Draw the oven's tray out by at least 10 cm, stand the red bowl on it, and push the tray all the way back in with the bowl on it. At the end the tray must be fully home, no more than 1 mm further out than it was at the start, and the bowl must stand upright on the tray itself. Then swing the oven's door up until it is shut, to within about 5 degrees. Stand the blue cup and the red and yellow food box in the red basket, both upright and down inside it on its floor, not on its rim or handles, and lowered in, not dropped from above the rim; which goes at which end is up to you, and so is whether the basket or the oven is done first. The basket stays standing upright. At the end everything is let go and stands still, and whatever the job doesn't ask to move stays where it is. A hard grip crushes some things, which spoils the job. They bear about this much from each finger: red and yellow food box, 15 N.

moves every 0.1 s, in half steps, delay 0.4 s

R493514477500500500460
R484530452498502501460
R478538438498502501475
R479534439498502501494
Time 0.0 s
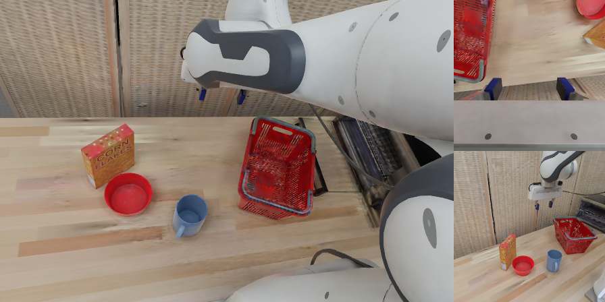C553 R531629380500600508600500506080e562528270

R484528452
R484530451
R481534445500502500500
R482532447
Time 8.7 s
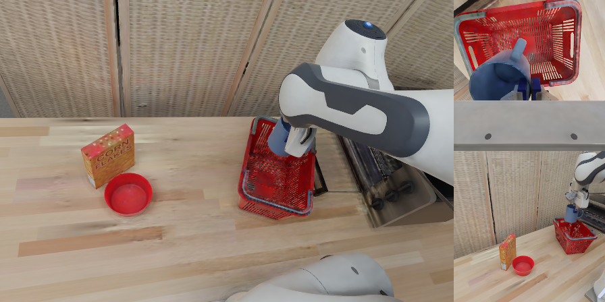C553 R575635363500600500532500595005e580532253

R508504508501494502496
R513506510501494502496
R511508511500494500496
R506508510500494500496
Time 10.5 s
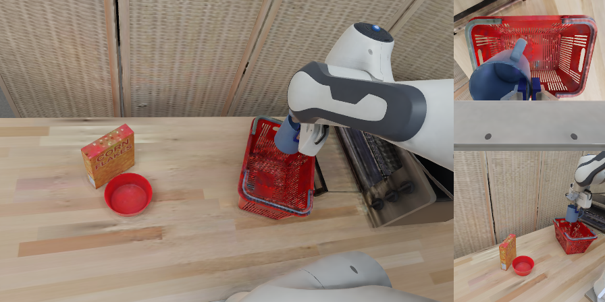C553 R582639366500600500522500597005e579531260

R498562501
R498560501
R499556503
R499548503
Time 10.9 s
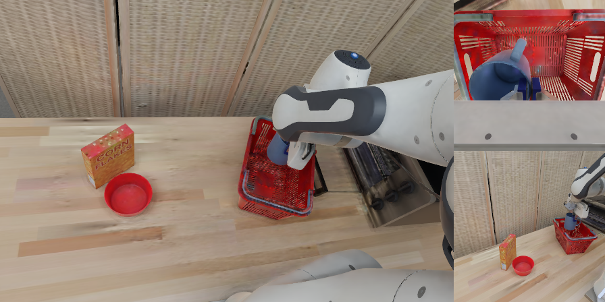C553 R581653367501600500522500598005e575530272

R502550499
R498532501
R498522501
R498520501
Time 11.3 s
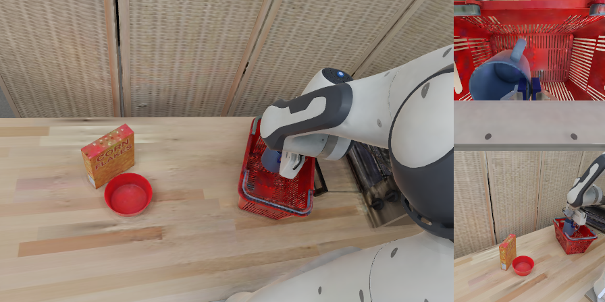C553 R581665367501600500522500598005e570530283

R500526500
R498522501
R498514501
R500508500
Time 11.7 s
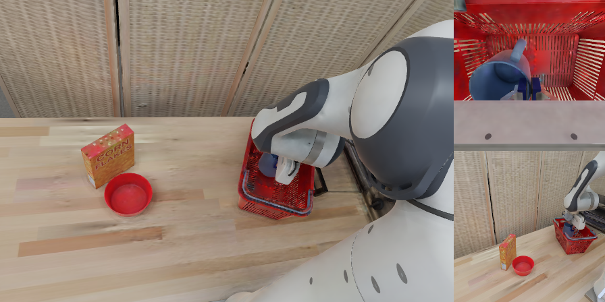C553 R581672367500600500522500598005e565532291

R502512499
R500514500
R500516500
R500510500
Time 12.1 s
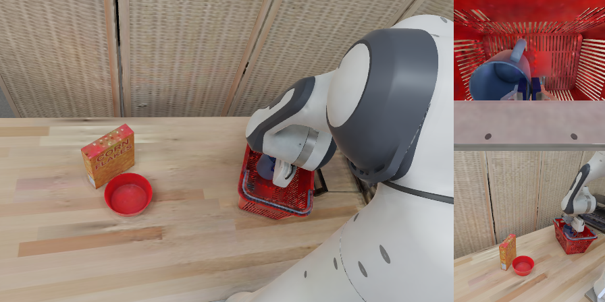C553 R581676367500600500522500598005e562533296

hold
hold
hold
R497500499499500503540
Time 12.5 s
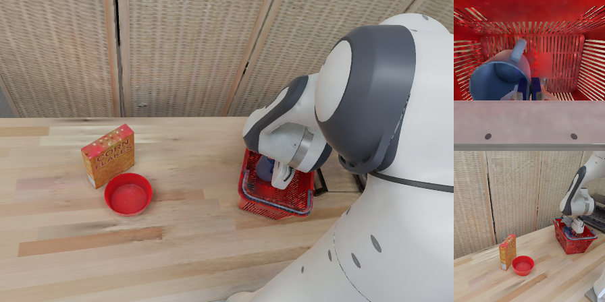C553 R581678367501600500522500598005e560534298

R499498498499500503540
R500498500500500500540
R500496500500500500521
R497468499500500500507
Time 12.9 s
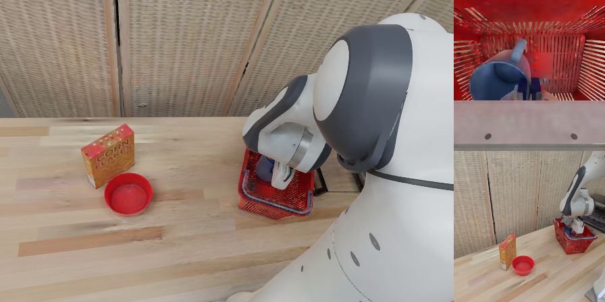C553 R581678367500600500522500598010e560534299

R495438498
R472414495498494501500
R455416491498488501500
R437444494499484498500
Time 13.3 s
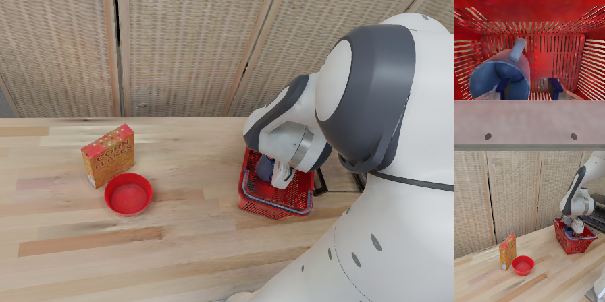C553 R581677367500600500522500598055e562534296

R432468494499482498500
R439484493499484498500
R438484496500484500500
R437488494498482501500
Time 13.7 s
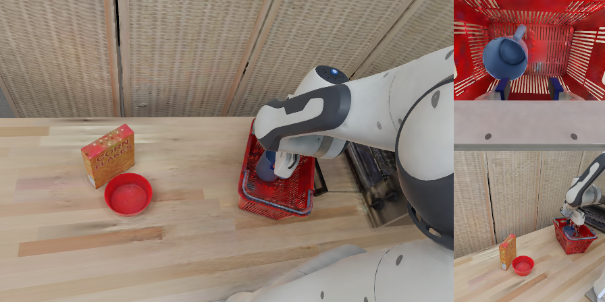C553 R574661367499600500515500599055e571530280

R434494493498482501500
R433494496500482500500
R434492497500482500500
R433492496498484501500
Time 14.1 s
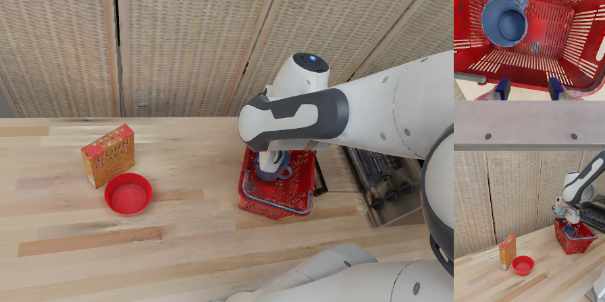C553 R561657366500600500502500600055e572529275

R433492496498484501500
R434492497500482500500
R436494497500482500500
R434494497498482501500
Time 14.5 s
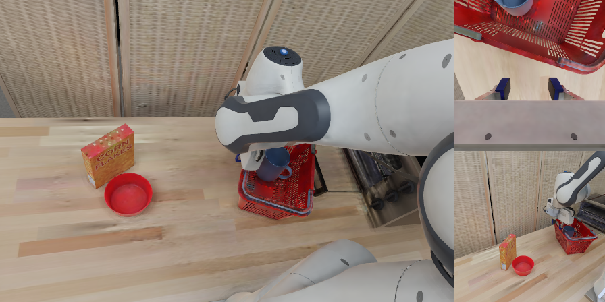C553 R546656365500600500488500599055e571529275

R434494497497482499500
R434494497497484499500
R433494496498484501500
R434492497498482501500
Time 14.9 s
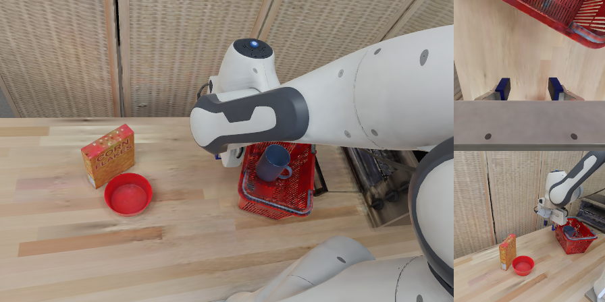C553 R532654364500600501475499597055e568529276

R434492497500482500500
R432494498500482500500
R433494496498482501500
R434494497497484499500
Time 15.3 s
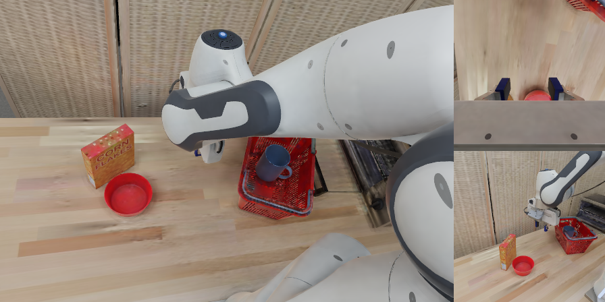C553 R518653363500600500462500592055e564529278

R434494497497482499500
R432494498500482500500
R434494497498484501500
R433492496498482501500
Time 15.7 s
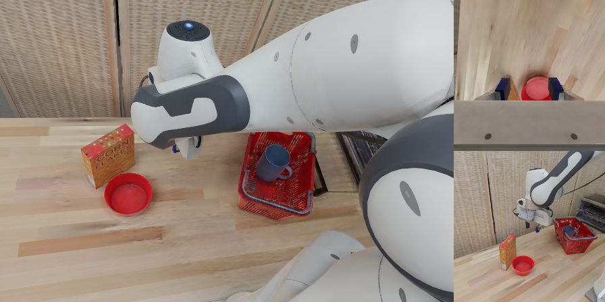C553 R504651362500600501449499586055e558530281

R431494496497482499500
R434494497499482498500
R443500498499484498500
R454504500498488501500
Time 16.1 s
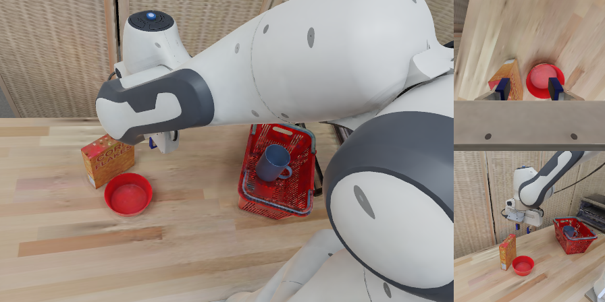C553 R490649361500600500438499579055e552531283

R464506498498490501500
R469504498498492501500
R476502499
R487508499
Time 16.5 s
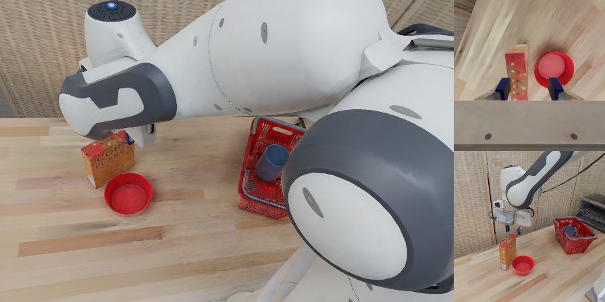C553 R477649360500600501429500570055e546532286

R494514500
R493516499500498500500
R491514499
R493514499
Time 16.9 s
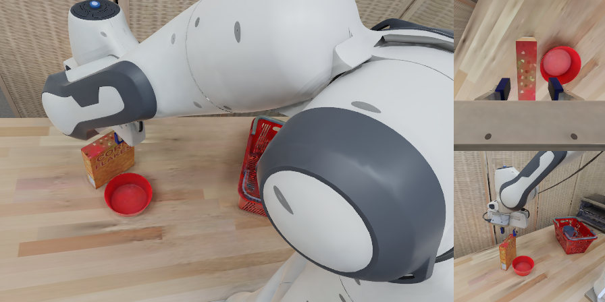C553 R471650360500600500426500567055e542533287

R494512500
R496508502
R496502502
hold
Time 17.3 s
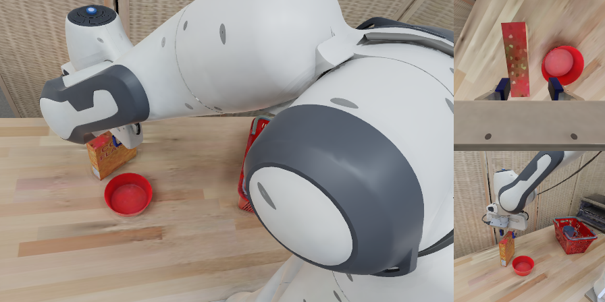C553 R470652360500600500425500566055e540534288

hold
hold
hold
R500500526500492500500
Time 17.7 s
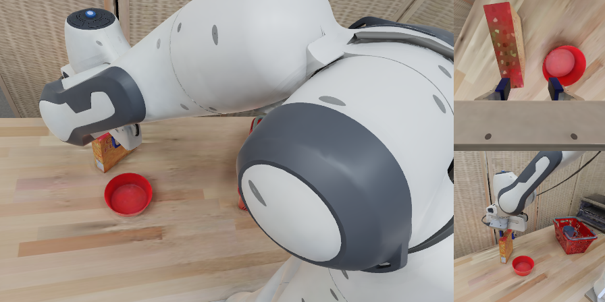C553 R470654360500600500425500566055e539535289

R503498553500486500500
R504510568499484498500
R502518558497484499500
R497518534498490501500
R497520514
R499526503
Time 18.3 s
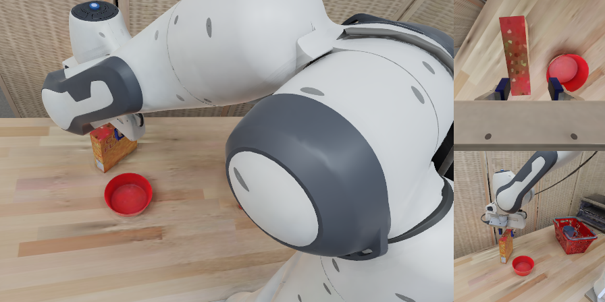C553 R470654367500600501421500561055e537536291

R498530501502498499500
R499526503
R501516502
R500512500
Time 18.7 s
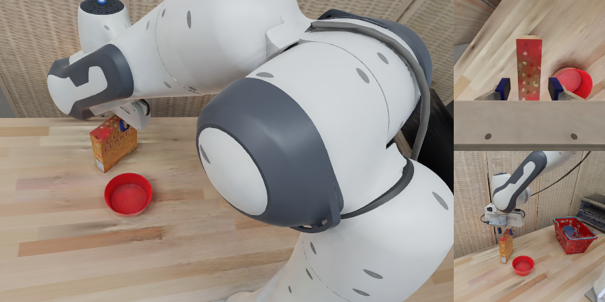C553 R470658374500600499417500556055e533539296

R501516502
R500516500
R500516500
R500510500
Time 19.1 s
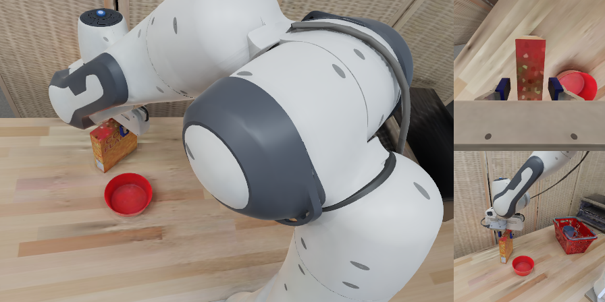C553 R470663374501600500417501555055e531541298

hold
hold
hold
hold
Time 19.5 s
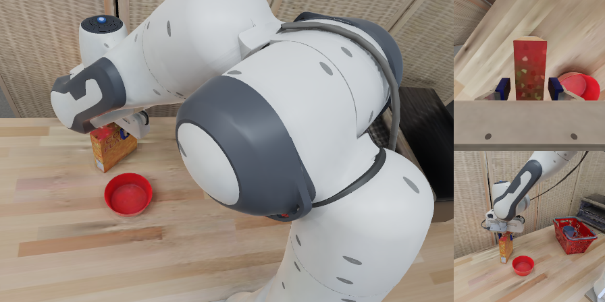C553 R470666374501600500417501555055e530542299

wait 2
R500500500500498500495
R500498500500498500495
R500498500500500500495
R500500500500500500495
R499502498500500500495
R500500500500500500495
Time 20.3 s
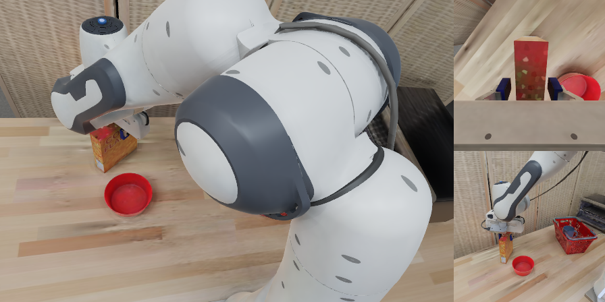C553 R470666374500600500416500555053e529542299

R500500500500500500495
R500500500500500500495
R500500500500500500495
R500500500500500500495
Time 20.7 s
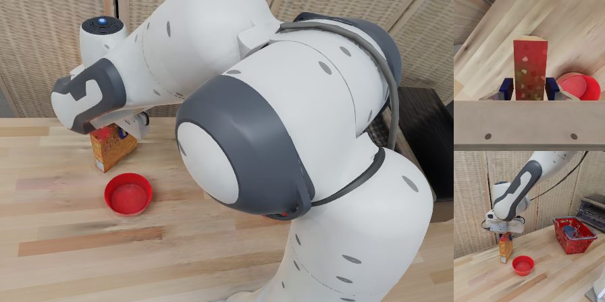C553 R470666374500600500416500555046e530542299

R500500500500500500495
R500500500500500500495
R500500500500500500495
R500500500500500500495
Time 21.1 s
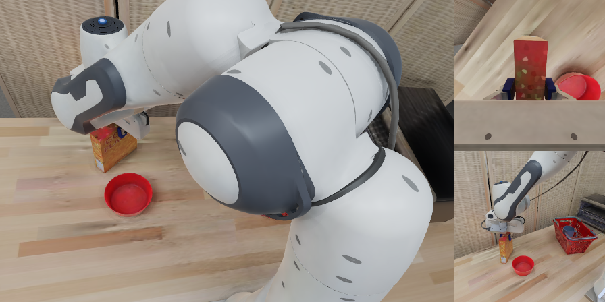C553 R470666374500600500416500555039e530542299

R500500500500500500495
R500500500500500500495
hold
hold
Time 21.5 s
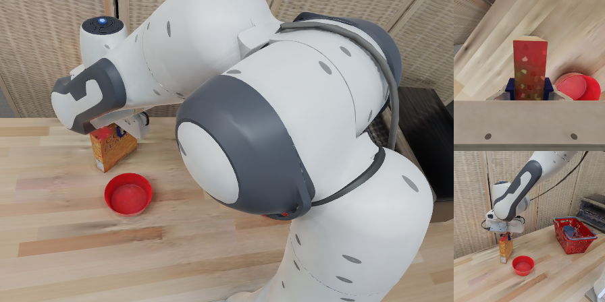C553 R470666374500600500416500555032e530542299

hold
hold
R500466500500502500500
R500434500500504500500
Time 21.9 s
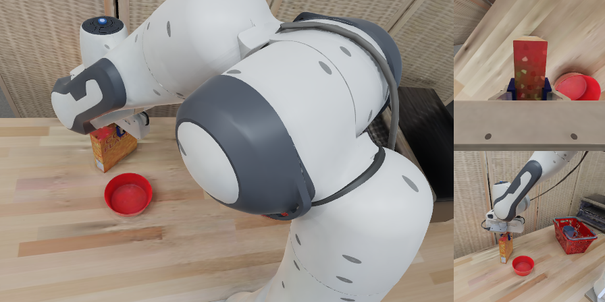C553 R470666374500600500416500555029e530542299

R502400499500514500500
R506396498499524498500
R514400496499524498500
R522402495499524498500
R544410492499526498500
R562418487499526498500
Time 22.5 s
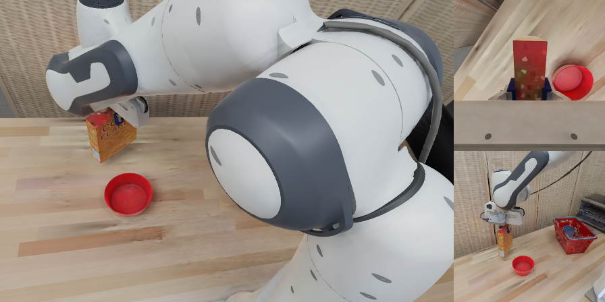C553 R470651374499600500421499562029e536537294

R570448486499520498500
R567468485502518499500
R562482487501516497500
R564486486502516499500
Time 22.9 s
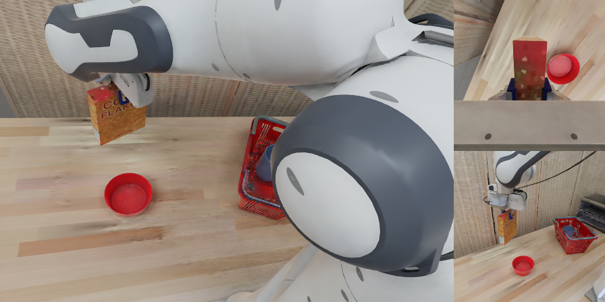C553 R476631373499600499435500576029e547532287

R569490484500518500500
R571498483500516500500
R569498484502516499500
R568498487502516499500
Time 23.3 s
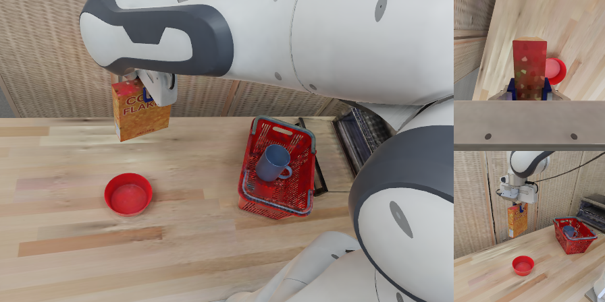C553 R490624370500600500446500584029e558529279

R570500486500516500500
R570500486500518500500
R569500484499518498500
R567498483501516497500
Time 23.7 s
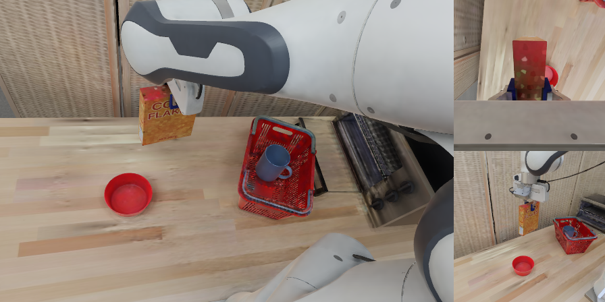C553 R504622367500600500457500590029e567529272

R567498485502516499500
R570500486500516500500
R571500483500516500500
R569498484499516498500
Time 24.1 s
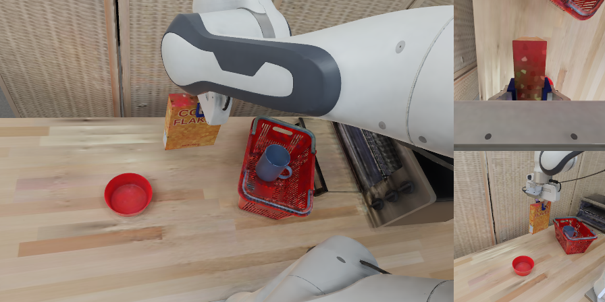C553 R519622364500600499469500595029e574529265

R567498485502516499500
R570500486500516500500
R570500486500518500500
R569500484499518498500
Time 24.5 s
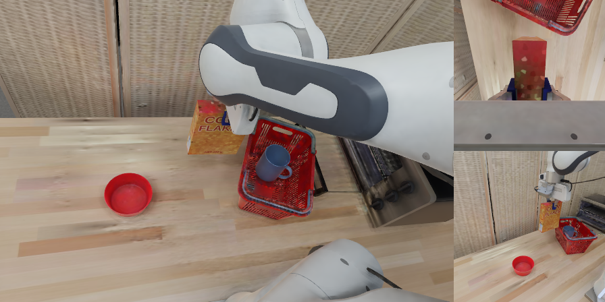C553 R533622361500600500481500598029e580531257

R567498485501516497500
R568500482500516500500
R569500484500516500500
R567500485500516500500
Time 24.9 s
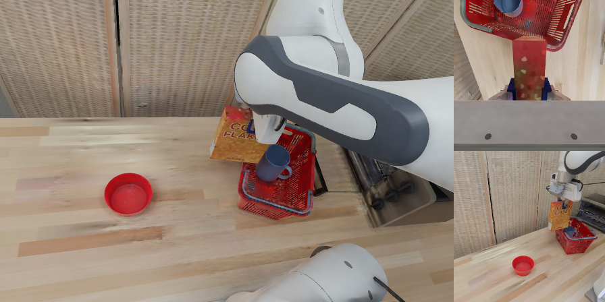C553 R548622358499600499495500600029e583534248

R538500493499508498500
R531500491499508498500
R534500492499510498500
R544500490500510500500
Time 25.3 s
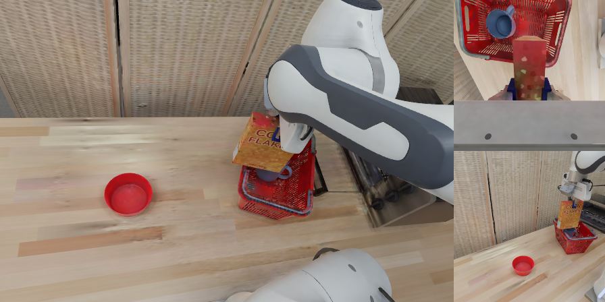C553 R562621355499600500507500600029e584536241

R534500492501506502500
R524502494500504500500
R514502496
R512504497499502498500
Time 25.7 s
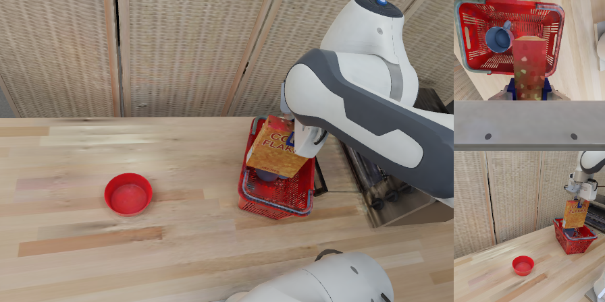C553 R570621354500600499515501599029e584537238

R512506497500504500500
R516506496
R516506496502504499500
R514506496
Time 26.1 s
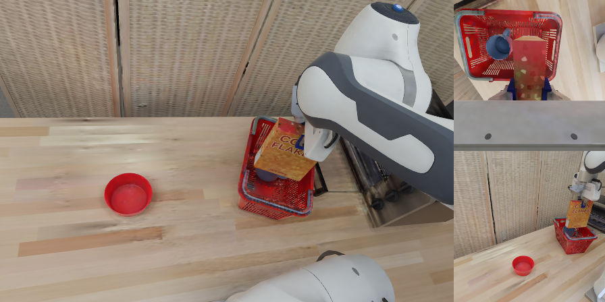C553 R574622353500600499518501598029e584538236

R514506496500504500500
R508504499
hold
hold
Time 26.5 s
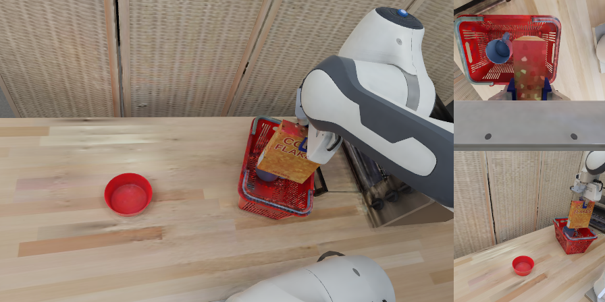C553 R577623352500600500521500598029e584538236

hold
R501528502
R499554503
R498576501
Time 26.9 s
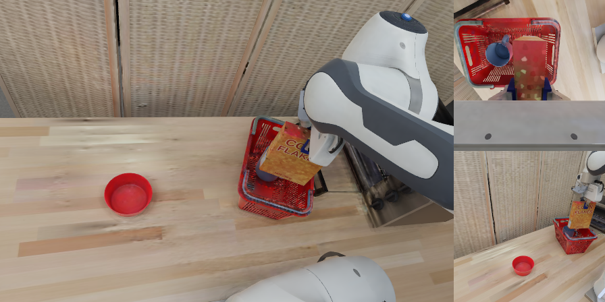C553 R578623351499600500522501598029e583538236

R501574502
R503556501
R501556502
R500562500
R500560500
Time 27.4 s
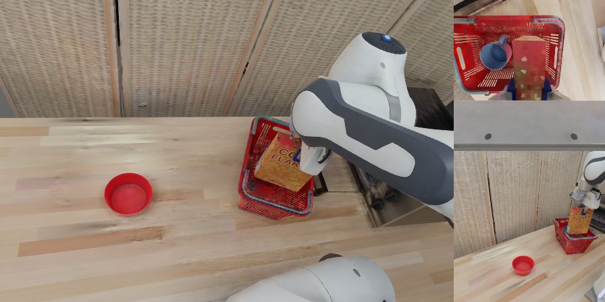C553 R578634352500600499522501598029e582536240

R501556502
R501550502
R500550500
R498532501
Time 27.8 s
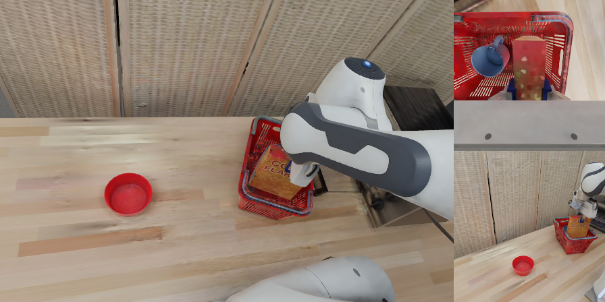C553 R578647351500600499522501598029e581533249

R498522501
R500522500
R500526500
R498520501
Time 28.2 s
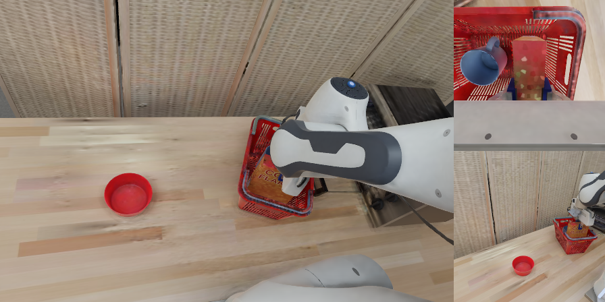C553 R578657352500600499522501598029e579531259

R500514500
R500510500
R498512501
R497514499
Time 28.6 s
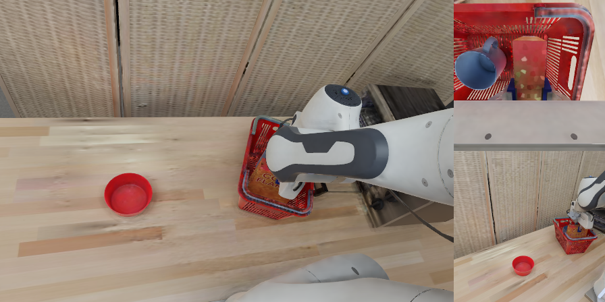C553 R578661352500600499522501598029e578530264

R499516498
R500510500
hold
hold
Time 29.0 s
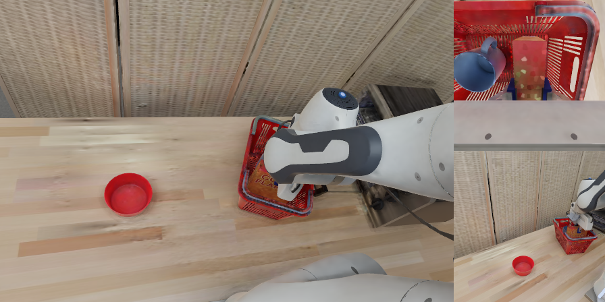C553 R578664352500600499522501598029e577530267

hold
R499502498500500500520
R499500498500500500520
R500498500502500499510
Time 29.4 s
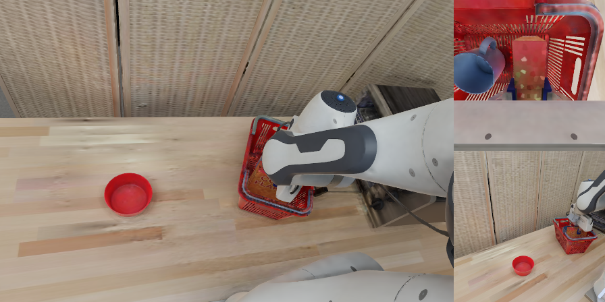C553 R578665352500600500522500598029e576530269

hold
R503468501
R503438503
R517418515506508493500
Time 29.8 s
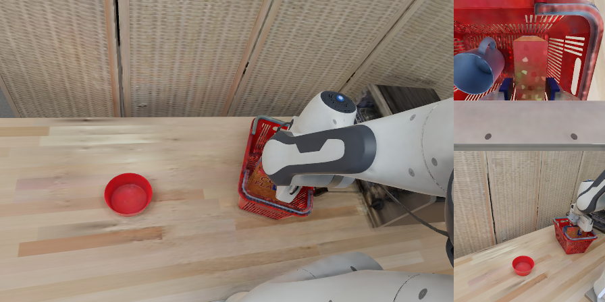C553 R578665352500600500522500598047e576530268

R527424523511518485500
R535448537515524479500
R538458545517526478500
R548472552517524480500
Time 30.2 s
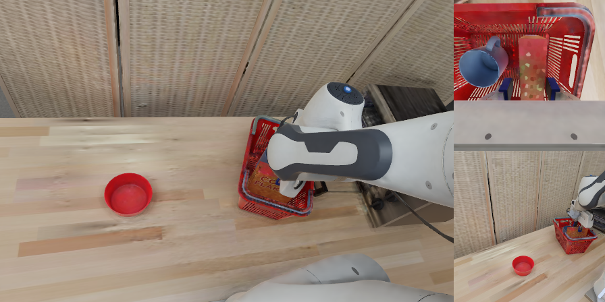C553 R578657353500600501523499597048e578530261

R548482553517524480500
R530494535510516487500
R531496537512514486500
R541494546515520483500
